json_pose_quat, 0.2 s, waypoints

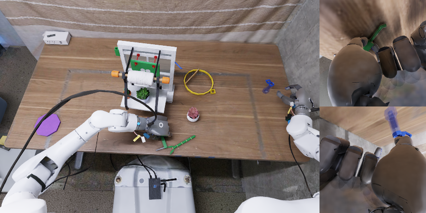R 596 -643 105, 69 28 -67, -37 93 0, 37, tips -37 -142 234, -34 -185 235, -14 -149 135, 6 -152 126, 27 -155 120. L 383 -52 7, 10 -3 -99, 37 -93 7, 13, tips -37 155 228, -38 174 228, -9 138 133, 10 140 129, 36 142 125. Camera 72 -47 947, 45 1 -89, 2 -100 0
{"right": {"position": [0.596, -0.643, 0.105], "rotation": [0.401, -0.174, 0.896, 0.077], "gripper": 0.037, "thumb": [-0.037, -0.142, 0.234], "index": [-0.034, -0.185, 0.235], "middle": [-0.014, -0.149, 0.135], "ring": [0.006, -0.152, 0.126], "little": [0.027, -0.155, 0.120]}, "left": {"position": [0.383, -0.052, 0.007], "rotation": [0.025, 0.980, 0.191, 0.048], "gripper": 0.013, "thumb": [-0.037, 0.155, 0.228], "index": [-0.038, 0.174, 0.228], "middle": [-0.009, 0.138, 0.133], "ring": [0.010, 0.140, 0.129], "little": [0.036, 0.142, 0.125]}}

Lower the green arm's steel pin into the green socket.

{"right": {"position": [0.595, -0.643, 0.104], "gripper": 0.039, "index": [-0.034, -0.185, 0.234], "middle": [-0.014, -0.149, 0.134]}, "left": {"position": [0.381, -0.052, 0.035], "rotation": [0.025, 0.981, 0.188, 0.046], "gripper": 0.000}}
